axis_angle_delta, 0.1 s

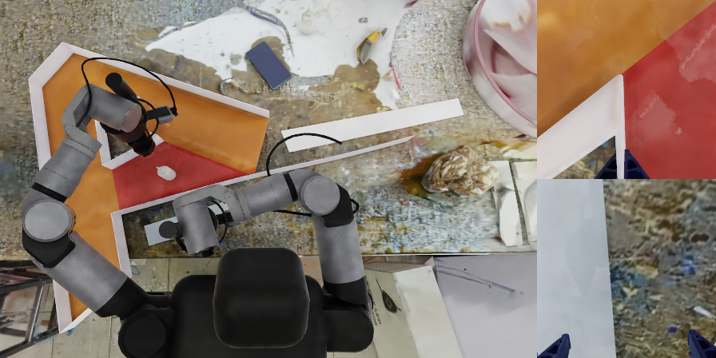R 195 127 42, 0 0 -100, -96 -28 0, 72. L 448 295 57, 1 -6 -100, -87 -48 2, 3. Camera 155 -15 1068, 18 -4 -98, -1 -100 4

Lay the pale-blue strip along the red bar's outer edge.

right position: -0.7 -0.3 0.3; rotation: 0.48 -0.29 0.83 0.2; gripper: 7.3
left position: 0.0 0.0 0.0; rotation: -0.62 -0.26 0.74 0.1; gripper: 0.0
